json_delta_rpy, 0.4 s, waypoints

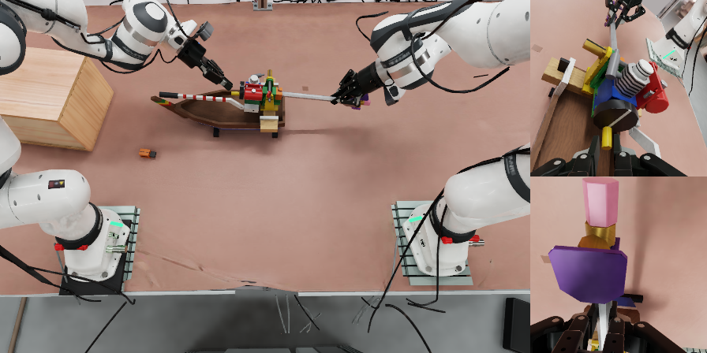R 404 -234 138, 4 62 -78, -100 3 -2, 17. L 432 116 182, -38 -71 -59, -82 -4 58, 19. Camera -225 8 1027, 37 -1 -93, -2 -100 0

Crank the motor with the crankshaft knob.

{"right": {"position": {"x": 0.0, "y": 0.0, "z": 0.1}, "rotation": {"roll": 0.1, "pitch": -0.1, "yaw": 0.0}, "grip": 0.00}, "left": {"position": {"x": 7.7, "y": 23.0, "z": 23.3}, "rotation": {"roll": 0.9, "pitch": -0.6, "yaw": -0.1}}}
